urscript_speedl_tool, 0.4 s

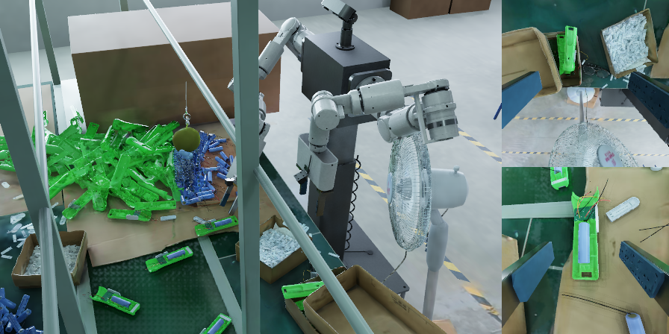R -86 1216 1516, -43 79 -43, -46 22 86, 71. L 173 924 1180, -3 100 -1, -37 -1 93, 94. Camera 1289, 0 56 83, 100 0 0

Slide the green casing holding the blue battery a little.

speedl(in_tool([0.035, 0.046, -0.021, 0.03, -0.03, -0.16]), a=5) # right
rq_move(59) # right
speedl(in_tool([0.000, 0.000, 0.000, 0.00, 0.00, 0.00]), a=5) # left
rq_move(0) # left
